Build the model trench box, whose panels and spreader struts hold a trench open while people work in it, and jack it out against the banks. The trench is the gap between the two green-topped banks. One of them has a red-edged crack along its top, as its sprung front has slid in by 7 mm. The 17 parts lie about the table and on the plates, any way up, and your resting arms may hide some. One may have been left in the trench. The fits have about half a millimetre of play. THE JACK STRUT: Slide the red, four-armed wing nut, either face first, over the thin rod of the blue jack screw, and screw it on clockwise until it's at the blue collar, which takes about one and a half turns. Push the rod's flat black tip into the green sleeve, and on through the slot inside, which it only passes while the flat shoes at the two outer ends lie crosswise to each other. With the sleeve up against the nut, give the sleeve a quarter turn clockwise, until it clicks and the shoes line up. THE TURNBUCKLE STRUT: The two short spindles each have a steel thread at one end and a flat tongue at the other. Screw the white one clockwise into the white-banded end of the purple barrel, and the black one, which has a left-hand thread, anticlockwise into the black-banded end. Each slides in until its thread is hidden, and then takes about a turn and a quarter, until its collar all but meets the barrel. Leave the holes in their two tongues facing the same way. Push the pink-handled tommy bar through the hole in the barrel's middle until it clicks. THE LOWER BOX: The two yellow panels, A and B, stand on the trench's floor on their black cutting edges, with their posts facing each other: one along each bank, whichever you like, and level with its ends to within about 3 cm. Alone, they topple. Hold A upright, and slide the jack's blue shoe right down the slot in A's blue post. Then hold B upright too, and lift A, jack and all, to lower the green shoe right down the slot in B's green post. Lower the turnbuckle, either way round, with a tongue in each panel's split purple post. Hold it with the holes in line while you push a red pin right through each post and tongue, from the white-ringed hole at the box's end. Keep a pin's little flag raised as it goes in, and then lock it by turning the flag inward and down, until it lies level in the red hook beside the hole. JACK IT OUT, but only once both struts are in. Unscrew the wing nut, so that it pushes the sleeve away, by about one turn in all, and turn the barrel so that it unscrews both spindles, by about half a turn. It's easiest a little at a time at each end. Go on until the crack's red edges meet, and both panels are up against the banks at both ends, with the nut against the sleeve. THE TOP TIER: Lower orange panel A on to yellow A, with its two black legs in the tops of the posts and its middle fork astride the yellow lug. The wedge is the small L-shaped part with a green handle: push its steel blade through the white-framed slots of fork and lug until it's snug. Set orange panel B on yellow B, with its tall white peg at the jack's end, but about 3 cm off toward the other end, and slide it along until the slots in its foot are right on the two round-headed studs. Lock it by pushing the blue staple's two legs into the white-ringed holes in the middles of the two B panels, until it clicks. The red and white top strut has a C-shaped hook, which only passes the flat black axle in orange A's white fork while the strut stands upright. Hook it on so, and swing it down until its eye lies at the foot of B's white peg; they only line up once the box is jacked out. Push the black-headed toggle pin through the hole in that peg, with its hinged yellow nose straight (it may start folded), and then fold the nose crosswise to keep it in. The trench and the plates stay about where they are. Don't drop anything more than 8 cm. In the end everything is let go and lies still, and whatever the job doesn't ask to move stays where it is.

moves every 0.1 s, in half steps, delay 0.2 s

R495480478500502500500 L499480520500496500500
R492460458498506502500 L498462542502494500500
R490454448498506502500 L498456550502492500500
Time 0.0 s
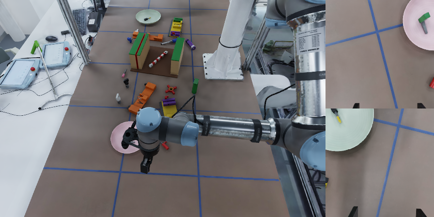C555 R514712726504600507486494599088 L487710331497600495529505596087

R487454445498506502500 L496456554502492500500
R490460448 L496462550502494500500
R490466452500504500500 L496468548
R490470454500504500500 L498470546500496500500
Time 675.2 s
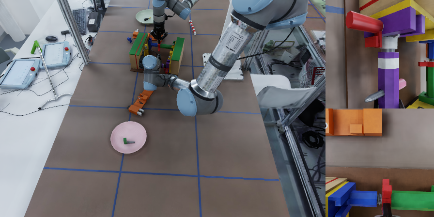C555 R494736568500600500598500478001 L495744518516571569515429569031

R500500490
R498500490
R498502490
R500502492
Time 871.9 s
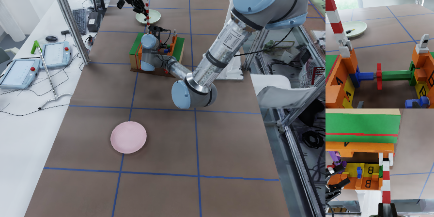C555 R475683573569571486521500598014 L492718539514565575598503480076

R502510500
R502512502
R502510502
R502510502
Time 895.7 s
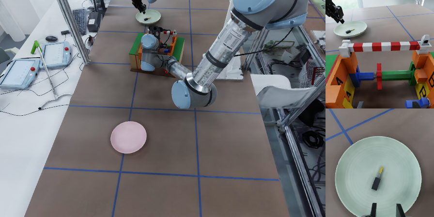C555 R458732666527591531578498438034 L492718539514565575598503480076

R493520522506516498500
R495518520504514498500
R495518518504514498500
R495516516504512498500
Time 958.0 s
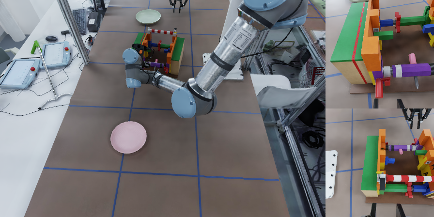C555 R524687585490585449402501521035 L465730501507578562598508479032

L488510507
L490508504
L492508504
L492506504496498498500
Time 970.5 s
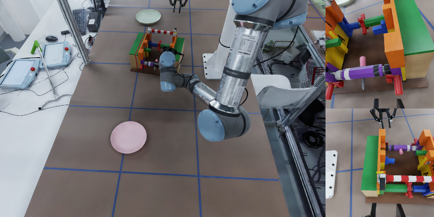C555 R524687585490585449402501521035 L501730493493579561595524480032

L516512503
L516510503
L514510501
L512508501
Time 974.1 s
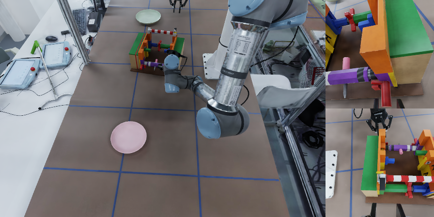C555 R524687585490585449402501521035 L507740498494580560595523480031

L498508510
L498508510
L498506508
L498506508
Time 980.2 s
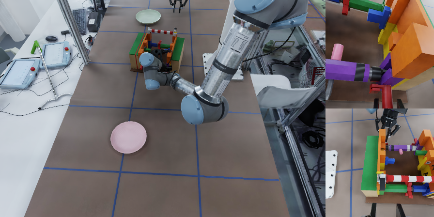C555 R524687585490585449402501521035 L507742501536578551593470480032

L452422448517506513500
L454438458521506517500
L454454466523508519500
L457464472523508521500
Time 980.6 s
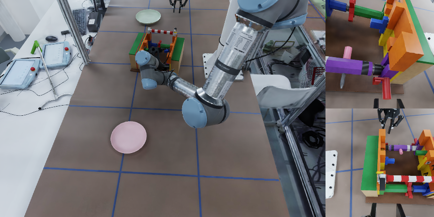C555 R524687585490585449402501521035 L502733495535577553594472479032

L457474474523508521500
L465480478519506517500
L463484480519506517500
L461488480519506517500
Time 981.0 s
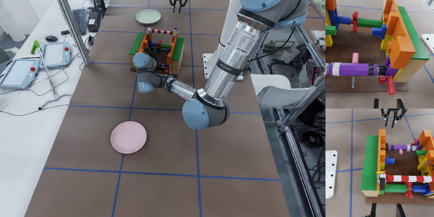C555 R524687585490585449402501521035 L497728491531575559595483473032

L457490480519506519500
L455488482519506521500
L461490484517504517500
L461492486517504517500
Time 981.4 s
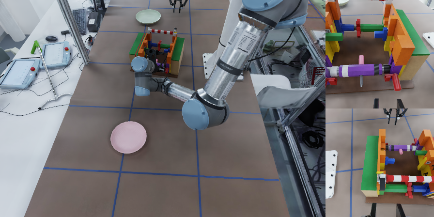C555 R524687585490585449402501521035 L493727489527572564595492469032

L463494486515504517500
L463496488515504517500
L465496488515504517500
L467496487515504517500
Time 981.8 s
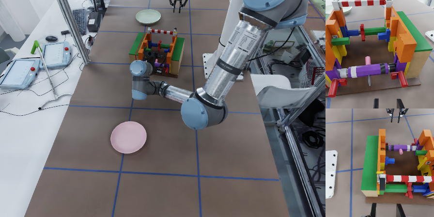C555 R524687585490585449402501521035 L489726487523569568595501467032

L469496489513504515500
L471496489513502515500
L474498491511502516500
L476498491511502516500
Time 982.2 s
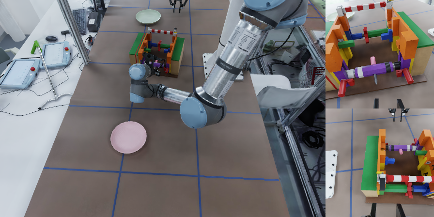C555 R524687585490585449402501521035 L485726486520566572594509466032

L478498493511502514500
L480498493509502514500
L482496493509502512500
L484496495508502510500
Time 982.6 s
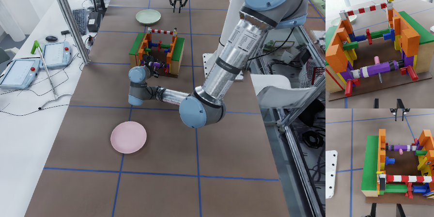C555 R524687585490585449402501521035 L482726485516564575593516466032

L484496495506502510500
L486498495506502508500
L486498497506502508500
L488498497506500508500
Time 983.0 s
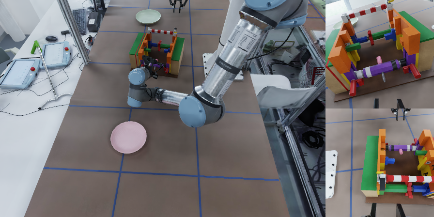C555 R524687585490585449402501521035 L481726485514562577592521466032

L490498496504500506500
L490498496504500506500
L490498496504500508500
L490496496504502508500
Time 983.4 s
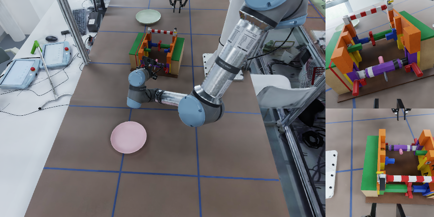C555 R524687585490585449402501521035 L479726484513561578591524466032

L490496496506502510500
L490496496506502510500
L490496496506502510500
L490496496506500510500
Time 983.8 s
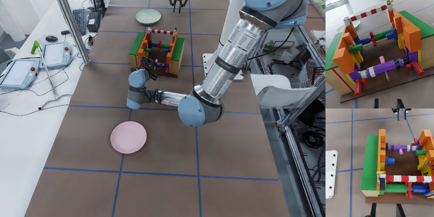C555 R524687585490585449402501521035 L479726484512560579590527466032

L490496496506500510500
L492498496504500508500
L494498496
L496500496
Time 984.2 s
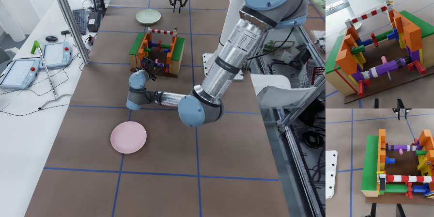C555 R524687585490585449402501521035 L477725484510558581588532466032

L498500496
hold
hold
hold
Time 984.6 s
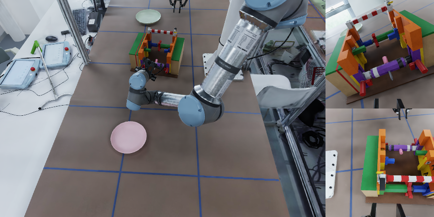C555 R524687585490585449402501521035 L477725484509558581588534466032

hold
hold
hold
hold
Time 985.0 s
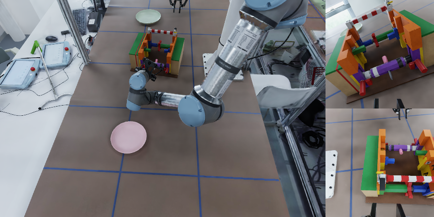C555 R524687585490585449402501521035 L477725483509558581588534466032

hold
hold
hold
hold
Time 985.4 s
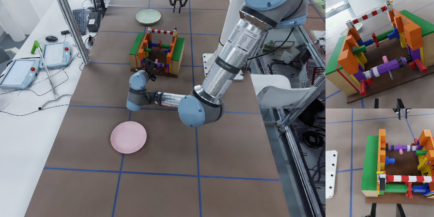C555 R524687585490585449402501521035 L477725483509558581588534466032

hold
hold
hold
hold
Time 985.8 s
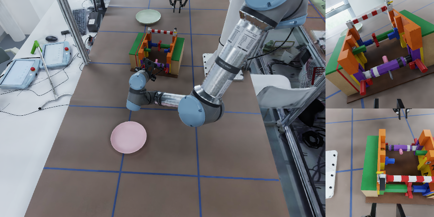C555 R524687585490585449402501521035 L477725483509558581588534466032

done
